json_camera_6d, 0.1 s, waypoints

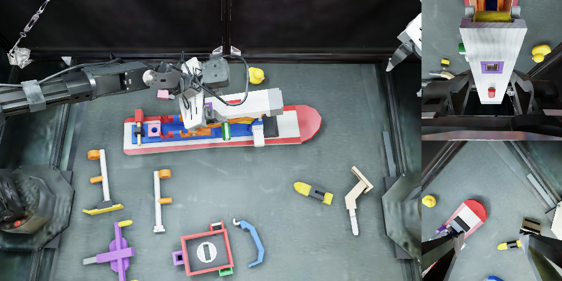R 352 -111 625, -5 15 99, 74 67 -6, 60. L 23 -75 791, 69 21 70, -7 -93 35, 51. Camera 849, -4 -35 -94
{"right": {"position": [0.352, -0.111, 0.625], "rotation": [0.673, -0.725, 0.144, 0.737, 0.673, -0.062], "gripper": 0.060}, "left": {"position": [0.023, -0.075, 0.791], "rotation": [-0.724, 0.292, 0.625, -0.072, -0.933, 0.352], "gripper": 0.051}}

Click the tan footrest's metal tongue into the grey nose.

{"right": {"position": [0.352, -0.111, 0.628], "rotation": [0.674, -0.724, 0.146, 0.737, 0.672, -0.070], "gripper": 0.061}, "left": {"position": [0.017, -0.074, 0.791], "rotation": [-0.723, 0.292, 0.626, -0.072, -0.933, 0.351], "gripper": 0.010}}
